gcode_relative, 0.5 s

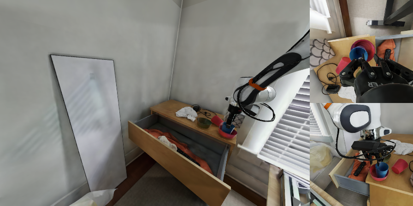R 364 -291 97, -1 -11 -99, -6 99 -11, 42. Camera 245 522 461, 72 -60 -36, -62 -78 8

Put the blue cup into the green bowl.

G91 G1 X-0.6 Y-1.1 Z-9.3 A-0.2 B-0.3 C-0.2 S2.4
